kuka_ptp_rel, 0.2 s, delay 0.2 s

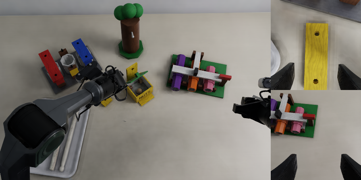R joints -4 54 -40 1 43 -1, 248 -331 220, 63 -6 -78, -11 -99 -2, 58. L joints -39 119 -76 27 54 -101, 358 126 51, 27 30 -92, 72 -69 -1, 58. Camera -2 1 856, 41 0 -91, 0 -100 0

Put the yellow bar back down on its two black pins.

R: GRIP(58.1)
L: PTP_REL {A1 0.43, A2 0.88, A3 0.20, A4 0.46, A5 -1.09, A6 -0.30}
L: GRIP(58.1)
